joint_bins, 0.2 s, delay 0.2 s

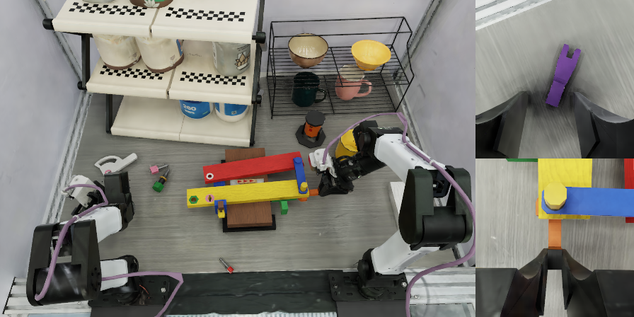R joints -1 90 56 -61 -44 -96, 245 -210 80, -4 71 -71, 100 7 1, 14. L joints 5 73 16 3 -47 -45, 219 433 21, 33 76 -56, 92 -39 1, 52. Camera -193 21 953, 53 0 -85, -2 -100 -1

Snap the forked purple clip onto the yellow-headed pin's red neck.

128 128 128 128 128 128 1 128 128 127 128 127 129 127
